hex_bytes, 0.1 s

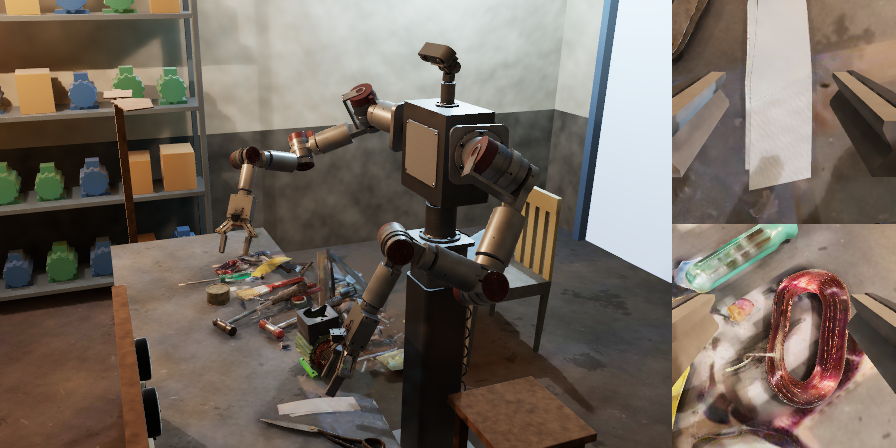R -342 837 2005, -15 82 -55, -97 0 25, 72. L -17 840 1254, -44 90 -7, -15 0 99, 58. Camera 899, 0 34 94, 100 0 0

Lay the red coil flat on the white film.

7FC8117FA8008008001FA8008008008008008004B7
